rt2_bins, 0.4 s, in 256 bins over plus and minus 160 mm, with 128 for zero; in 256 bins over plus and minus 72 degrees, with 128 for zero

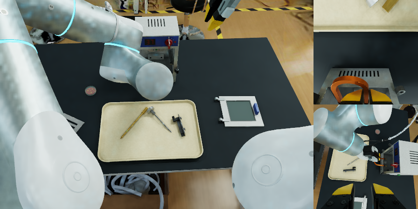R 683 -139 438, 8 34 -94, 99 10 12, 26. L 825 10 92, 65 0 -76, -1 100 -1, 7. Camera 76 26 857, 62 -3 -79, -4 -100 1

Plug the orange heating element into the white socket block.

0 128 128 128 128 128 128 209 143 129 126 128 128 128 255
